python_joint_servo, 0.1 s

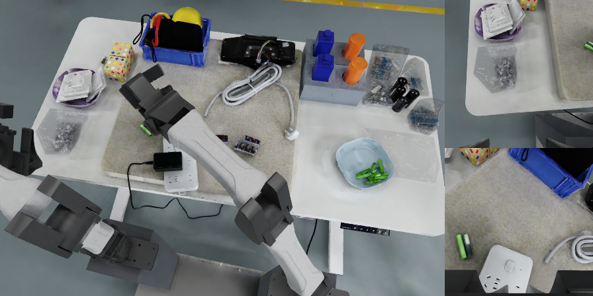R joints 59 131 135 -63 25 8, 318 160 134, 60 19 -78, 60 -75 28, 26. L joints 75 80 83 -85 33 72, 115 467 173, 56 -1 -83, 1 -100 1, 73. Camera -59 -45 873, 41 10 -91, 23 -97 0
right.servo_j([1.032, 2.280, 2.353, -1.100, 0.434, 0.146])
right.gripper.move(0.026)
left.servo_j([1.316, 1.393, 1.456, -1.475, 0.580, 1.262])
left.gripper.move(0.073)

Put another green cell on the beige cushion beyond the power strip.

right.servo_j([0.964, 2.122, 2.164, -1.082, 0.446, 0.218])
